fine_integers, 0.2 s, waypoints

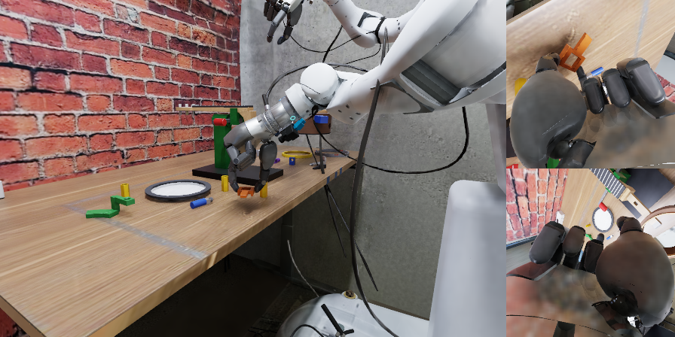R 454 22 430, 57 -8 -81, -17 -99 -1, 34, tips -65 -142 229, -63 -186 229, -30 -140 134, -6 -137 139, 10 -146 127. L 385 279 49, -12 24 -96, 89 46 1, 33, tips -61 149 218, -60 194 219, -28 153 120, -7 157 116, 12 161 110. Camera 28 820 242, 52 -83 -22, -85 -53 0
45367,2204,43014,29468,-2530,9456,3373,-6512,-14226,22900,-6299,-18592,22909,-2964,-13979,13430,-600,-13696,13944,959,-14646,12709,38529,27948,4938,-15107,-24791,-2169,3338,-6099,14917,21843,-6004,19428,21928,-2804,15329,11968,-747,15704,11631,1190,16124,11003

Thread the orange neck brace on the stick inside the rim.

45351,2196,43024,29463,-2516,9480,3274,-6511,-14229,22900,-6300,-18596,22910,-2965,-13983,13424,-600,-13695,13944,959,-14646,12709,40013,24982,11465,-17338,-23781,-4828,0,-6108,14895,21846,-5985,19387,21922,-2805,15331,11965,-746,15703,11634,1190,16124,11003
